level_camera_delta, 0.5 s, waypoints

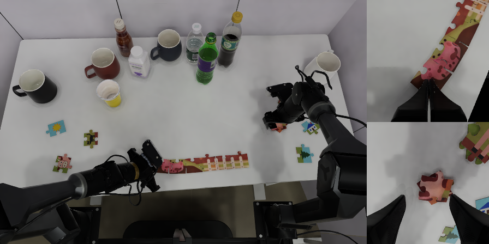R 329 811 306, 1 100 1, 96 -1 26, 65. L -72 834 161, 44 85 28, 57 -2 -82, 0. Camera 848, 2 94 35, 100 -2 0

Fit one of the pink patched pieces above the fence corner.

R511505511500517502501 L497503498499500502500
